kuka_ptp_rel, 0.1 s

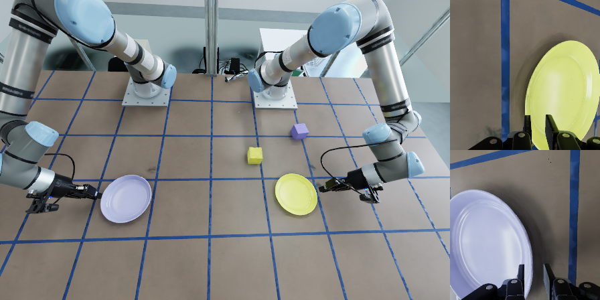R joints 61 -58 92 -112 -65 -32, 637 -448 49, -1 46 -89, 0 -89 -46, 24. L joints -56 -123 -91 -77 61 38, 617 481 60, 1 -58 -82, 1 -82 58, 18. Camera 865 12 815, -50 6 -86, 2 100 6

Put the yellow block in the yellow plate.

R: PTP_REL {A1 -0.81, A2 -0.43, A3 -1.26, A4 1.99, A5 -0.10, A6 -0.88}
R: GRIP(35.8)
L: PTP_REL {A1 -2.02, A2 3.72, A3 -3.68, A4 2.66, A5 1.84, A6 -2.86}
L: GRIP(38.7)
